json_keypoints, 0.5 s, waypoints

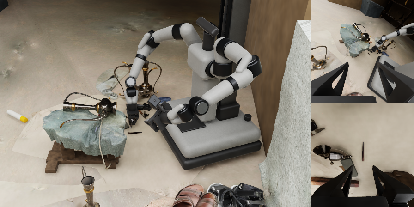R 345 -208 102, 0 -1 -100, 16 99 -1, 55. L 392 297 500, 35 -83 -43, -80 -50 33, 77. Camera 781 1444 1393, -27 -78 -56, -94 33 0
{"right": {"points": [345.6, -207.3, 222.1, 338.9, -244.9, 102.3, 351.0, -171.3, 101.8]}, "left": {"points": [349.6, 396.4, 551.9, 352.8, 272.1, 515.9, 430.3, 321.0, 484.3]}}

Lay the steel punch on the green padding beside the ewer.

{"right": {"points": [343.9, -205.9, 204.6, 338.0, -242.5, 84.5, 350.6, -168.7, 84.7]}, "left": {"points": [349.7, 396.4, 552.0, 352.4, 271.9, 516.0, 430.7, 321.2, 484.2]}}
